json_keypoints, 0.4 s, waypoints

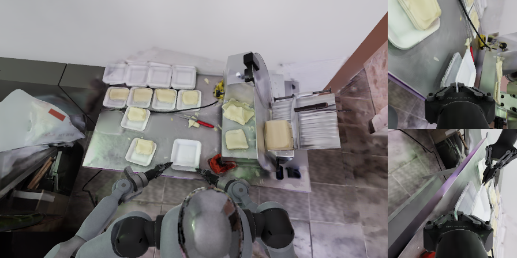R 297 2 24, 53 61 -59, 49 35 80, 8. L 334 136 66, 51 -70 -50, 27 -41 87, 6. Camera -3 30 1306, 39 -2 -92, -6 -100 -1
{"right": {"points": [233.2, -71.3, 94.5, 290.2, -3.3, 12.5, 304.1, 6.5, 35.2]}, "left": {"points": [272.7, 220.2, 125.7, 337.2, 130.5, 77.3, 330.2, 141.1, 55.2]}}

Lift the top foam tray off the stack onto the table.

{"right": {"points": [233.1, -71.5, 94.4, 290.8, -2.9, 13.6, 302.9, 5.7, 33.3]}, "left": {"points": [369.4, 282.2, 127.6, 420.5, 185.3, 77.5, 415.8, 195.6, 57.8]}}
